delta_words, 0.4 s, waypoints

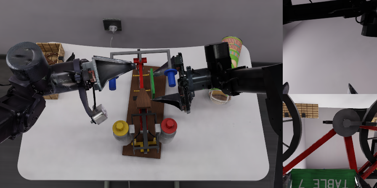R 39 737 365, -98 21 -7, 7 0 -100, 73. L -28 519 303, 98 2 21, -13 83 54, 67. Camera 866, 0 91 42, 100 0 0

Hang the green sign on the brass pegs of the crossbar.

R left 6 away 1 tipaway 0 close 41 L right 0 tipaway 0 open 1
